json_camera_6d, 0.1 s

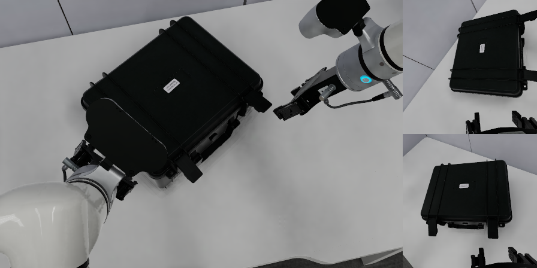R 145 -52 713, -41 23 88, 63 -62 46, 48. L -138 45 659, -7 -14 99, 76 64 15, 60. Camera 824, 0 -41 -91
{"right": {"position": [0.145, -0.052, 0.713], "rotation": [-0.655, -0.748, -0.107, 0.634, -0.621, 0.461], "gripper": 0.048}, "left": {"position": [-0.138, 0.045, 0.659], "rotation": [0.650, -0.758, -0.058, 0.756, 0.637, 0.146], "gripper": 0.060}}

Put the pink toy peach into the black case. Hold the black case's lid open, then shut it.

{"done": true}
